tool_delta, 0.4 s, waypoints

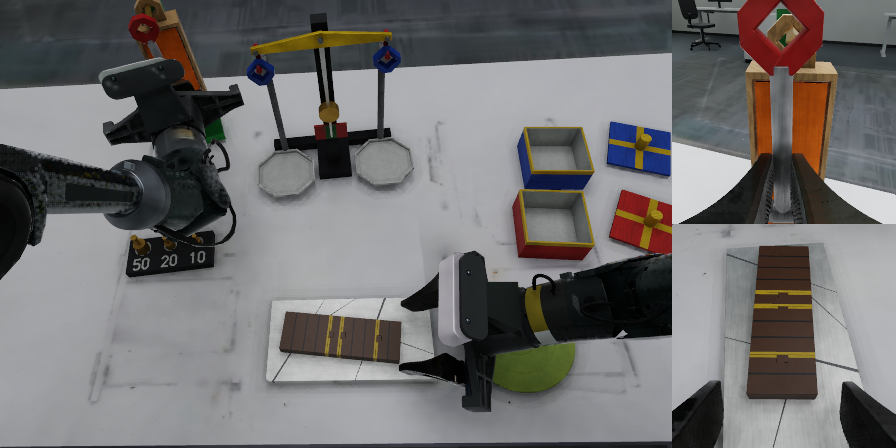R 55 520 171, -76 64 9, 12 0 99, 66. L -242 408 474, -31 11 94, 95 -2 31, 10. Camera 569, -6 85 52, 100 7 0

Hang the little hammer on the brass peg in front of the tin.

R500500500500500500501 L491502514499498502490
